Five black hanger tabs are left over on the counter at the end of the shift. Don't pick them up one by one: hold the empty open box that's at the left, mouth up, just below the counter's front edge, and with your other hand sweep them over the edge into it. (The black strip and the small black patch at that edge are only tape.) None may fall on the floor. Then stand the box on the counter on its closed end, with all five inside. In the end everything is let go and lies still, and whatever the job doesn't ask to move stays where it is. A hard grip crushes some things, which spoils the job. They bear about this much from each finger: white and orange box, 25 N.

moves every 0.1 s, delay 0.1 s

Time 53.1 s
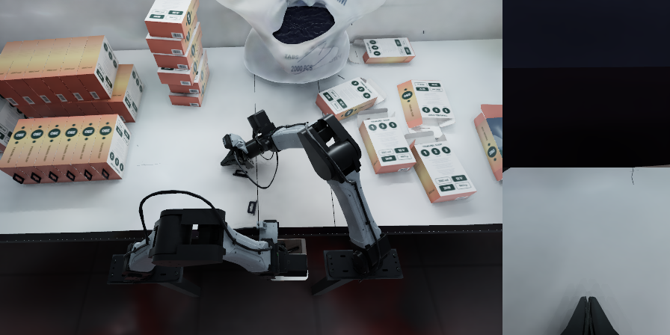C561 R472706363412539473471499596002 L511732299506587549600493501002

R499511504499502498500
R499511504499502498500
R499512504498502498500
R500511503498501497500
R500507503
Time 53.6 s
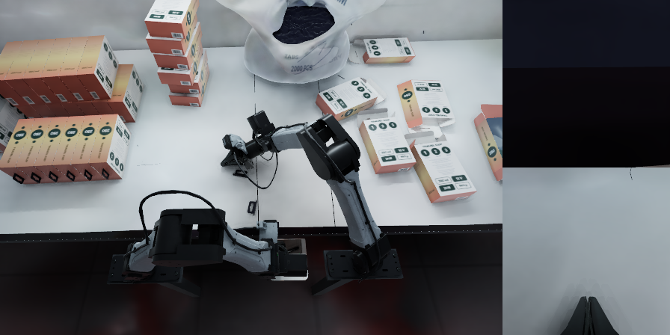C561 R472708364412540474472501596002 L511732299506587549600493501002

R499501503
R499499502
hold
hold
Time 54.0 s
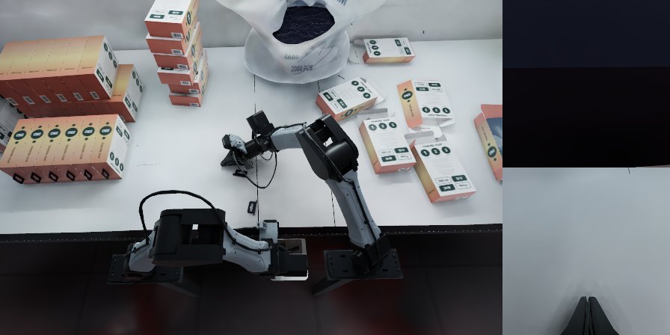C561 R471709365412541474473501596002 L511732299506587549600493501002

hold
hold
hold
hold
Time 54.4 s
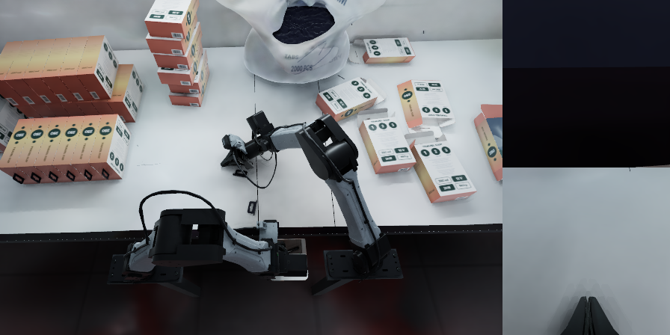C561 R471709365412541474472502596002 L511732299506587549600493501002

hold
L493498495
L487496490501499499500
L473494490
L462491492
R505500487500497501500 L460488495
R510501474500493501500 L463489497500500495500
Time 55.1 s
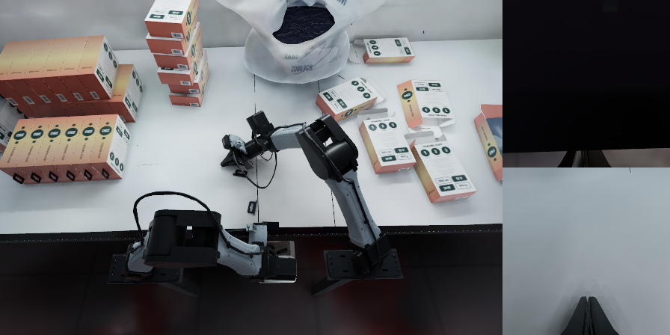C561 R471709365413541474472501596002 L500733298502587549600497502002

R517501455500490500500 L462493497500500496500
R522499443500489500500 L460495497
R524499437501492500500 L473496499
R524500437501495500500 L486496503
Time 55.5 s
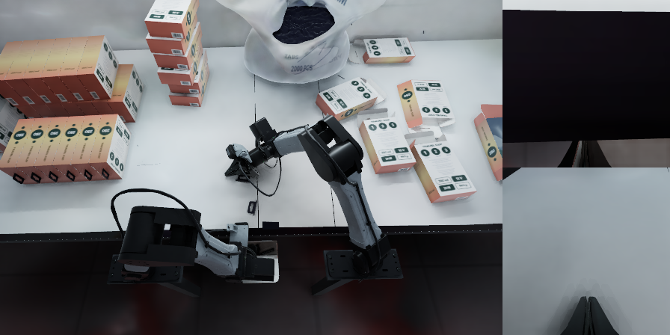C561 R476710352415540466464502593002 L487732298503587549600496502002

R524500437 L497497505500501497500
R524501438 L498497507
R524502439498501496500 L497496506
R524502440497502495500 L496496504
